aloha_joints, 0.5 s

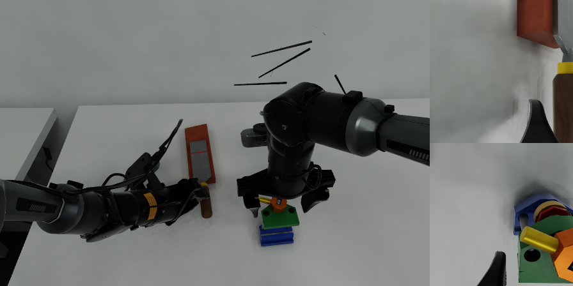R joints 39 112 -85 -1 66 34, 310 -63 102, 2 1 -100, 7 -100 -1, 78. L joints -18 110 -44 51 -30 -94, 373 86 38, 52 -57 -64, 9 -71 70, 38. Camera 25 29 580, 67 2 -74, -2 -100 -5
[-0.315, 1.922, -0.766, 0.894, -0.526, -1.644, 0.38, 0.679, 1.949, -1.482, -0.014, 1.160, 0.600, 0.78]

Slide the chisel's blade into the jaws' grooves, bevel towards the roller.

[-0.358, 1.967, -0.792, 0.798, -0.538, -1.574, 0.39, 0.674, 1.993, -1.460, -0.018, 1.117, 0.603, 0.78]
